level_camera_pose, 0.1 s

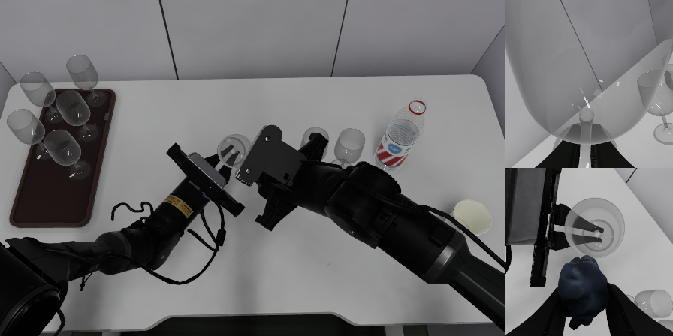R 20 571 295, -42 74 53, 55 -26 79, 27. L -43 673 386, 56 13 82, 72 42 -56, 7. Camera 866, 0 88 47, 100 0 0
R505643324458574553555474579027 L489668346556513582572542444007

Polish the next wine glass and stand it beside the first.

R505642324457573554556474579000 L489668346556513582571543444000
